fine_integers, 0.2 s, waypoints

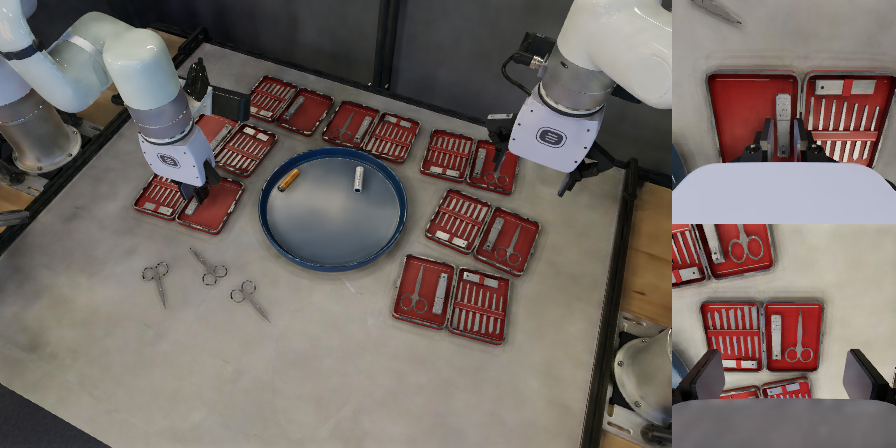R 177 -286 128, 1 0 -100, -9 -100 0, 89. L 13 222 26, 1 0 -100, -8 100 0, 19. Camera -358 -215 703, 50 23 -83, 40 -91 -1
17711,-28619,12774,-31346,1359,-115,8880,1282,22250,2561,-1295,31305,-3,1944

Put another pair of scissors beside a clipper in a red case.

17697,-28619,12765,-31363,1347,-95,8871,1318,22263,3445,-1282,31298,38,1890
